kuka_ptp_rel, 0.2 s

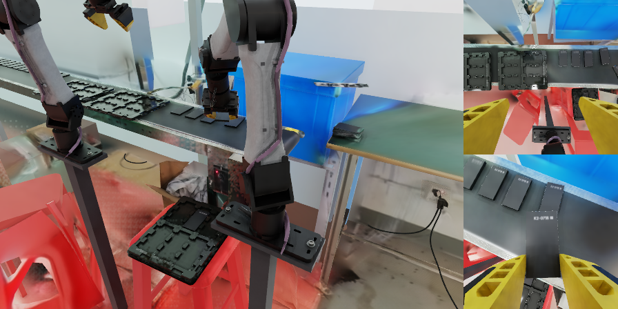R joints 49 102 65 -22 13 20, 307 -12 80, 49 23 -84, 42 -91 0, 43. L joints 13 77 97 -83 5 10, 271 359 310, 46 2 -89, 3 -100 0, 94. Camera -407 -476 439, 74 45 -50, 52 -86 0

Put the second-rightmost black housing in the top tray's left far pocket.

R: PTP_REL {A1 4.52, A2 -1.22, A3 -1.32, A4 -1.64, A5 3.30, A6 6.11}
R: GRIP(29.7)
